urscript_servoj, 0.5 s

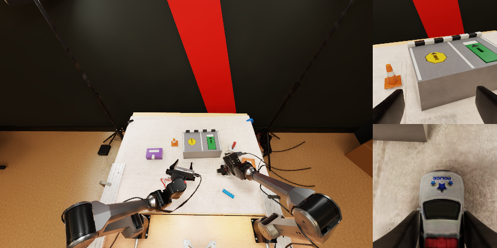R joints 28 83 -34 22 9 11, 287 -164 19, 42 5 -91, 13 -99 0, 40. L joints -58 72 -14 -31 -43 -21, 260 81 151, 94 -22 -24, -23 -97 1, 68. Camera -68 43 876, 63 4 -77, 2 -100 -3
servoj([0.4938, 1.4543, -0.5953, 0.3833, 0.1535, 0.1962]) # right
rq_move(153) # right
servoj([-1.0147, 1.2545, -0.2431, -0.5398, -0.7477, -0.3663]) # left
rq_move(81) # left

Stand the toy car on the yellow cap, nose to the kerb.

servoj([0.5271, 1.3913, -0.7694, 0.6331, 0.1705, 0.2399]) # right
rq_move(255) # right
rq_move(77) # left
